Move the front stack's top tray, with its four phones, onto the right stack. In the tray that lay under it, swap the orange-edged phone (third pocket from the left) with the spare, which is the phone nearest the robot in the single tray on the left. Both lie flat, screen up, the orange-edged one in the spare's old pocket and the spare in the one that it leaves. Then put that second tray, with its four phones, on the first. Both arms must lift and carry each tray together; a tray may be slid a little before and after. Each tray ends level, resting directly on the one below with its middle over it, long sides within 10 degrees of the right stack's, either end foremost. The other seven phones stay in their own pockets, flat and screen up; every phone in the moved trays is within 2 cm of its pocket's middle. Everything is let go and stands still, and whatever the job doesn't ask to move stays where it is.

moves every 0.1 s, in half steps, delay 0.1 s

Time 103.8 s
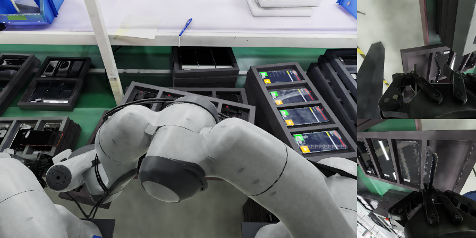C552 R405731355483588544477540411010e503600309 L378725350533590527521465591067e357597241

R492494491493496501490
R491494492493496501490
R491494495494496502490
R494496499
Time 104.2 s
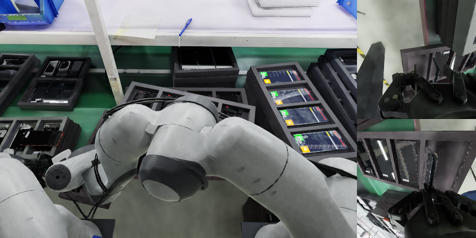C552 R404730354483589542478538410010e503600309 L378725350533590527521465591067e357597241

hold
hold
hold
hold
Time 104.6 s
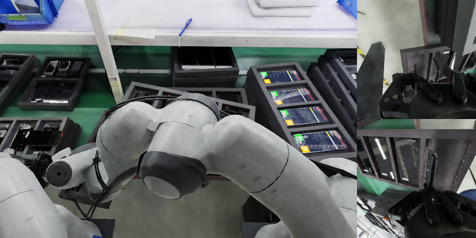C552 R404730354481589541479537409010e504600310 L378725350533590527521465591067e357596241

hold
L497502500
L497500500
L496500501
L496500501
L496500501
hold
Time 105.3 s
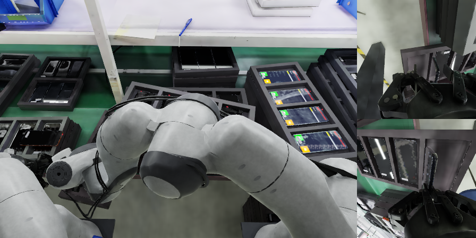C552 R404730354481590540479537409010e504600310 L378725350533591526522466591067e357596242

hold
hold
hold
R498490504499502498490 L497488503500500500510
R498478510496502498490 L493476503500500500510
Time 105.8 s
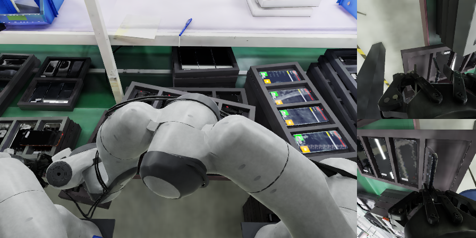C552 R404730353481590540479536409010e504599310 L378725350533591526522466591067e357596242

R495448522491502495490 L483440508500500500518
R495420535485502491490 L475408510500500500510
R494388551480504488490 L464382513497500503511
R493366562476504486490 L462372510494500505500
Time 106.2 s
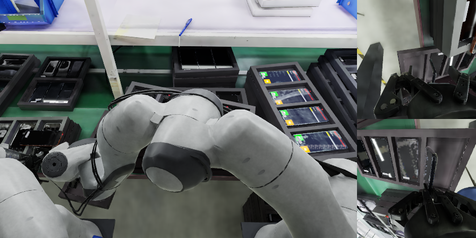C552 R403722356484593535478531407010e507596314 L373716355533590528519464591087e359591242

R497370557478504489490 L465398520489498509500
R501382546481506489490 L468430531484496513500
R505400535484506490490 L471456541480494513500
R513414523488508492490 L467476557476488514500
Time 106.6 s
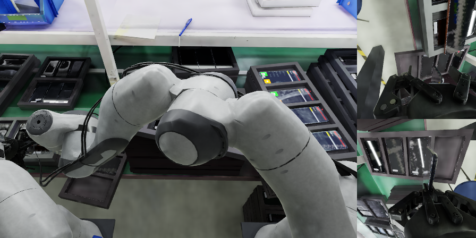C552 R403702365489596526476523405010e513589319 L367703360527593526519469593088e362583245

R517418517492510493490 L459490571473484517500e464468608
R524418517495512494490 L454498580472482520500
R524434514495510494490 L459500564475486517500
R531430513498512494490 L453502563477486519500
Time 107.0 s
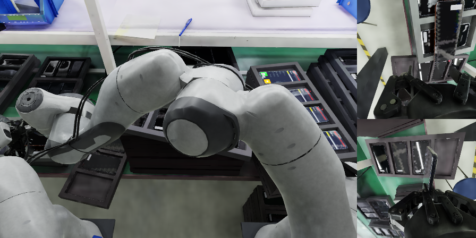C552 R404691367492597523472520406010e516583320 L364701373518597518514480597088e358578259

R540426512499514493490 L446506561475484520500
R547418511501518494490 L440510566475480520500
R543432506501516494490 L450512550480484516500
R545428505502518496490 L457518542481486515500
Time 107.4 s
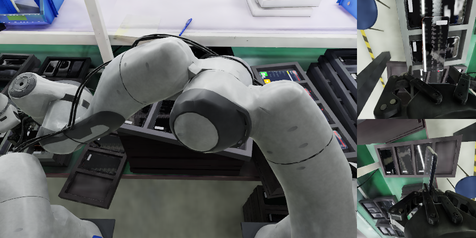C552 R408680369495597524468521408010e519578318 L358701384509599510509489599088e355576274

R549424504502520496490 L459524533483486514500
R553416506502522496490 L457532529482486512500
R545432505500518497490 L464528519485490510500
R548428505502518496490 L471532508488492507500
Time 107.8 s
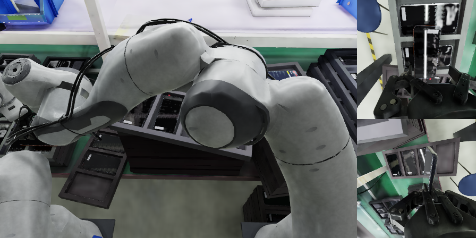C552 R412671370497597525462522410010e522572317 L355703390503600505505495600088e355576284

R549426507502520496490 L477536500491494505500
R552418507502522496490 L479544493493494503500
R542434505500518497490 L481538489494496502500
R548430505502520496490 L487534490496496501500
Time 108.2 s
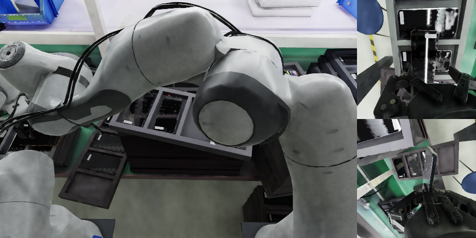C552 R417660372499596527456524413010e526566314 L353706392500600502504498600088e354577290

R553428506502522496490 L489532493
R557424508502524496490 L492530493
R573428508503530497490 L493526495
R587434507505534496490 L493522495
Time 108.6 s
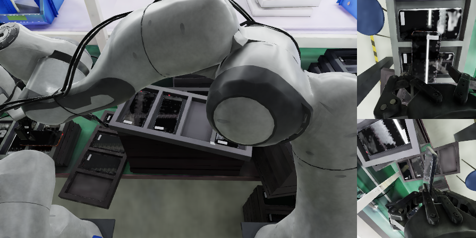C552 R423649373503596528448525418010e531560311 L353708391500600501503499600088e354579291

R589448506505532496490 L493520495
R598466504506534495490 L491518495
R604480501506536495490 L493516495
R612490500506538495490 L496512495
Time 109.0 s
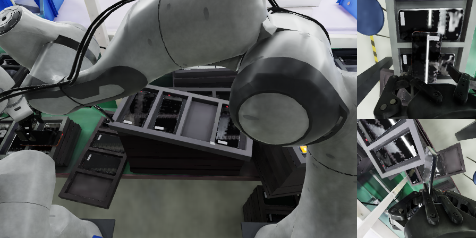C552 R433643374508595529439528426010e536555308 L352710391499600501503499600088e353580291

R588492498505530496490 L500506497
R591492499505530496490
R594490499506532495490 L499496498
R605490500506536495490 L499494498
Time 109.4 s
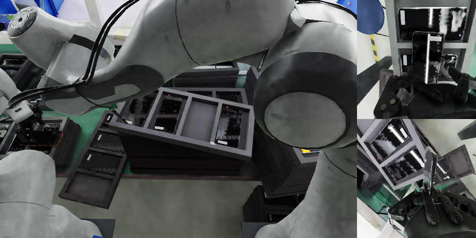C552 R445643374514595529430530436010e542550304 L352712391501600500502500600088e352582291

R585488501506530498490 L499494498
R587488500506530498490 L500494497
R591486499507532497490 L500494497
R602488500507536497490 L500494497
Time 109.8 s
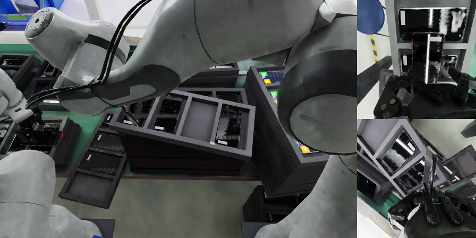C552 R459643374520594529421533448010e548547300 L352712391501600500502500600088e352582291

R581488499507530497490 L500494497
R587488500507530497490 L500496497
R591488499507532497490 L499496496
R601488498507536497490 L499498496
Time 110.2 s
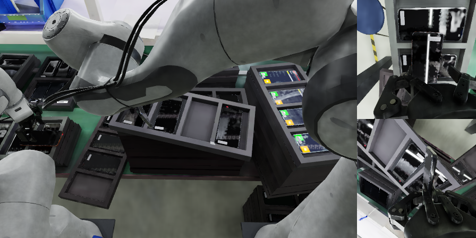C552 R469642374525592529416535458010e552544297 L352711391500600500502500600088e352582291

R581488499506528498490 L499498496
R584486499506530498490 L502498496
R588486498507532497490 L502498496
R600486500507536497490 L503500497
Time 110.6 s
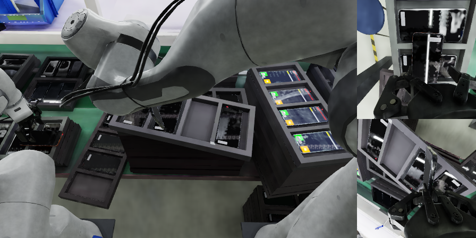C552 R483642374531591527412538473010e557542293 L352711391500600500502500600088e352582291

R577486500507528497490 L503500497
R581486499507530497490
R586486498507532497490
R597486499507536497490
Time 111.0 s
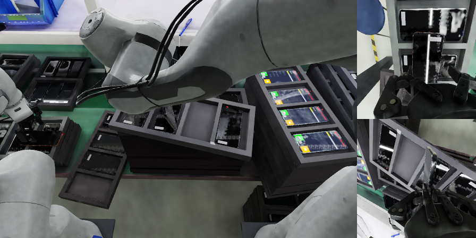C552 R494642374536590525409540486010e561540290 L352711391500600500502500600088e352582291

R577486500507528497490
R580484500507528497490
R584484499507532497490
R594484499507534497490
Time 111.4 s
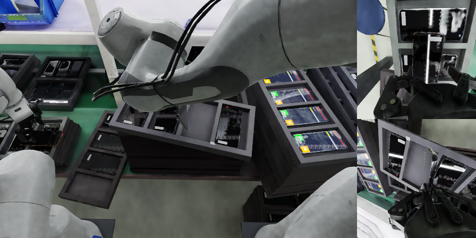C552 R505642374539589522409541497010e565539287 L352711391500600500502500600088e352581291

R577486500506528495490
R571490499507526497490
R563494498507524497490
R558496499507524497490
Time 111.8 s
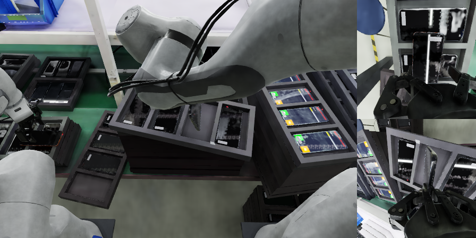C552 R517642374543588518410542511010e568539284 L352711391500600500502500600088e352581291

R555494502505522496490
R541492503505516496490
R531496506505512496490
R524500504505510496490
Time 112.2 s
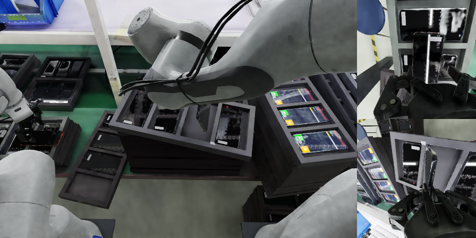C552 R523643373545588516411542517010e570539282 L352711391500600500502500600087e352581291

R519502505505510496490
R519504508506510498490
R517502512506508498490
R513504513506506498490
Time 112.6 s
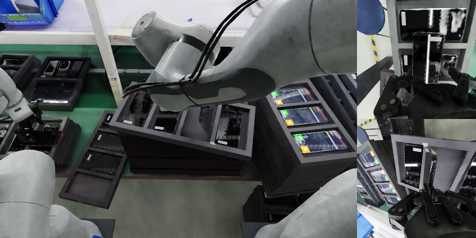C552 R525645372546587514412543520010e570539282 L352711391500600500502500600087e352581291

R507506515506504498490
R504502515507504499490
R502498519507502499490
R502496519506502498490
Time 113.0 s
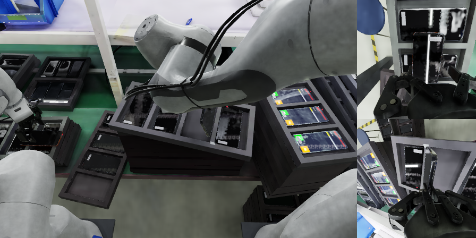C552 R526647372547587514412543521010e570539282 L352711391500600500502500600087e352581291

R502494519506502498490
R502492519506502498490
R502492519506502498490
R501494517
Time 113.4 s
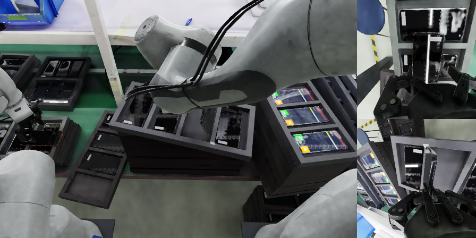C552 R527647372547587514413543522010e570539282 L352711391500600500502500600087e352581291

R498494514
R496496511
R495496507
R494498505
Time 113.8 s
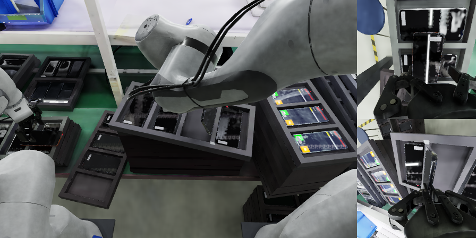C552 R527646374547587516413543523010e570539282 L352711391500600500502500600087e352581291

R494500502
hold
hold
hold
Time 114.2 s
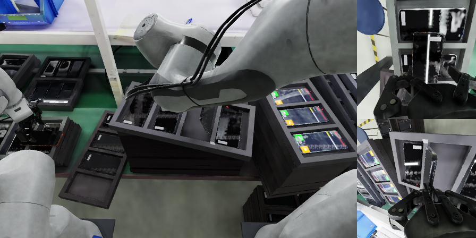C552 R526646374547587516413543523010e569539283 L352711391500600500502500600087e352581291

hold
hold
R503498497
R503498497
R503498497
R503498497
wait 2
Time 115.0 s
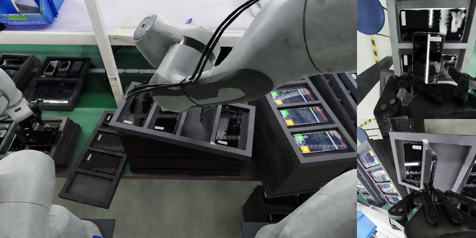C552 R526646374547587515413543523010e569539283 L352711391500600500502500600087e352582291

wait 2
R497502500 L499502496
R496504501500502500490 L499502493500504500500
R491508502500504500490 L498504488
R490510503 L499504486500508500500
R488518504 L500508487500508500500
R490526503 L500512490500508500500
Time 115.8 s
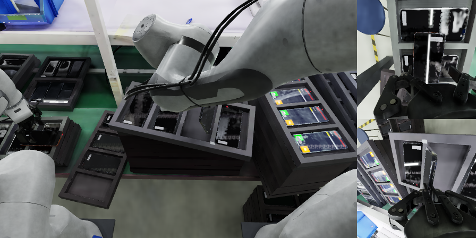C552 R526646374548587515413543524010e569539284 L352711390500600500502500600087e352582290

R491532505 L499514493501506502500
R491538505 L499516496
R491540508 L500518497501506502500
R491544508 L500518500501506502500
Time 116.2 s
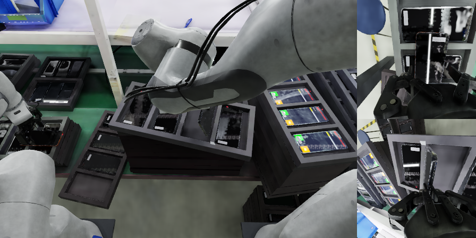C552 R526650374549586514414545525010e567539286 L352713389501600499502501600087e352582290

R491534508 L500516503501506502500
R494534505 L501516504501506502500
R497532503 L499516506503506503500
R498530504 L499516506503506503500
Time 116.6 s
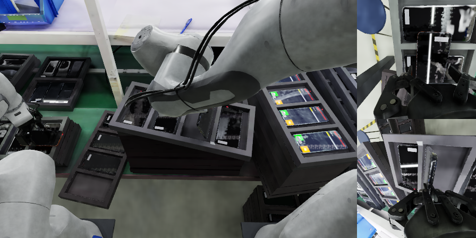C552 R525653374549586513414545525010e566540288 L352714388501600499502501600087e352582290

R501530502 L498518507503506503500
R506532501 L499518508503506503500
R506528498 L499516508503506503500
R506526498 L499516508
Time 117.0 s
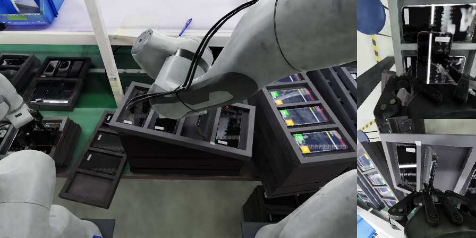C552 R525656375549586513414545525010e565540289 L352715388501600499503501600087e351583291

R506524498 L498516510
R504520499 L496514508
R502518499 L498512510
R502516499 L496510511
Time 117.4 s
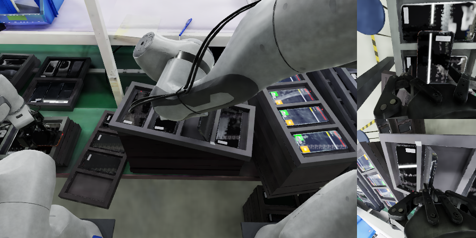C552 R526657374549586513414545525010e565540290 L352716388501600499504501600087e351583291

R500516500 L496510511
R502512499 L495510509
R503508500 L496508508
L496506508
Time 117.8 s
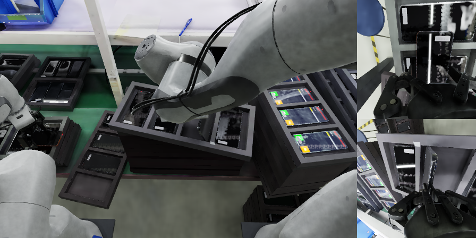C552 R526659374548586514414544525010e565540290 L352717388500600500506500600087e351584291

L498504507
L498502504
hold
hold
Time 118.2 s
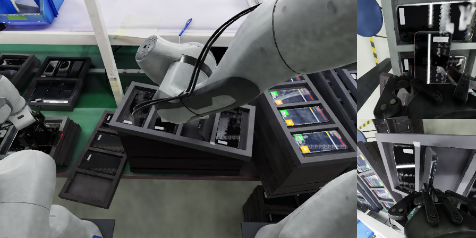C552 R526659375548587514414544525010e565540290 L352718389500600501506499600087e350585291

hold
L497498497
R500498497 L499498496
R500498497 L499498496
R500498497 L499498496
R500498497 L499498496
R500498497 L499498496
L499498496
L499498496
L499498496
L499498496
L499498496
L499498496
L499498496
R499498498500502500522 L500498497497500500460
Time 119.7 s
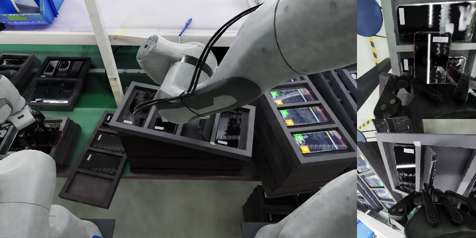C552 R526659374548587515413543525010e565540289 L352718389500600501505499600087e350585291

R500496497500502500522 L500498497499500498460
R500498500500502500540 L502498499499500498460
R500502500500502500532 L502498499499500498460
R493518501500502503524 L503496500499500498460
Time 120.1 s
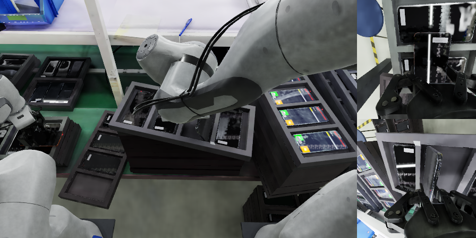C552 R526658375547587515413543525032e566540289 L351718389500600500505500600077e350585291

R488532502501502507515 L503492500499500498460
R483544504503502513507 L503480500
R483554504504502517500 L503468500
R488554504503504516500 L506462495
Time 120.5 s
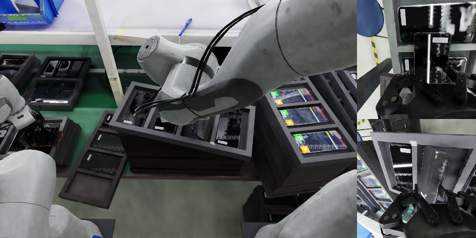C552 R524660375544588517411539524052e566540289 L351718389500600500505500600077e350585291

R494550502503504516500 L510456487
R494542502503506513500 L531454465504504499490
R491536505502506512500 L549452446506506498490
R494526505500506510500 L547460450506504498490
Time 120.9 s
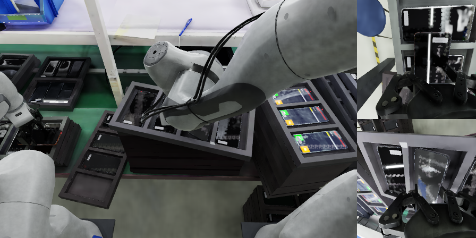C552 R522665375537591519408532524052e566540289 L353713387499600499505501600077e352582289

R492522506500506510500 L557468447510506497490
R489520506500506510500 L566474447513506497490
R488518507500508510500 L577476443516508497490
R491516505501508507500 L560480460513506500490
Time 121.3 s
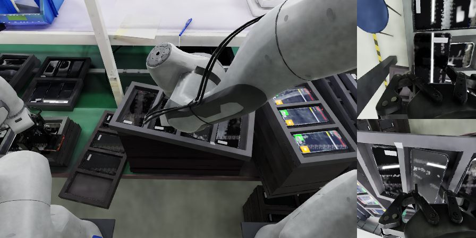C552 R520666376533592521407528524052e566540289 L361710377501600501508498600077e355576281

R493514503499508508500 L562482458514506499490
R493512503499508508500 L566484460516508500490e525474452
R490510503499508511500 L575484456518508501490
R490510503500506510500 L565484466517506499490
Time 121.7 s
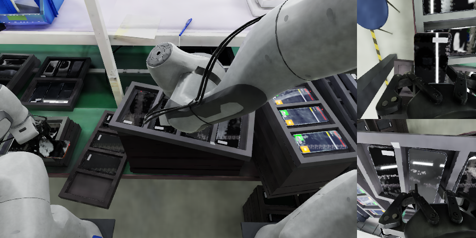C552 R519666376532593521407526525052e566540289 L369710370502600504511495599077e358572276

R488504504500506513500 L570484462517506499490
R488496504501506514500 L570484462517508499490
R487488506501506514500 L579484457519508498490
R487486506503504513500 L566484467517506499490
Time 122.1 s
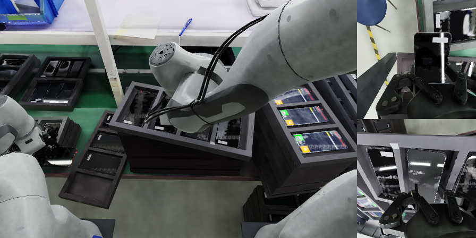C552 R519666376529593521406524526052e567539288 L378710363503600509515491598077e361569270

R487478506503502513500 L569486465517506499490
R487472506501502514500 L571486464517508499490
R491468502501502514500 L580488459519508498490
R497480500499502511500 L563488473515506496490
